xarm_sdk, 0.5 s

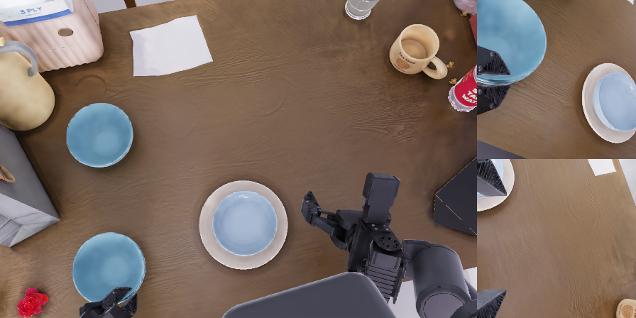R 280 -177 135, 61 0 -79, -24 -95 -19, 108. L 171 261 90, 42 -38 -82, -85 -49 -20, 13. Camera 155 44 1114, 23 -5 -97, -19 -98 0
right.set_servo_cartesian([280.4, -176.9, 134.5, -166.7, -35.4, -21.8])
right.set_gripper_position(850)
left.set_servo_cartesian([170.7, 260.7, 90.0, -166.1, -32.0, -67.3])
left.set_gripper_position(106)

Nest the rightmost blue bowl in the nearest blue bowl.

right.set_servo_cartesian([280.5, -176.8, 134.6, -166.6, -35.4, -21.9])
left.set_servo_cartesian([168.1, 259.9, 125.2, -166.1, -34.1, -67.5])
left.set_gripper_position(113)
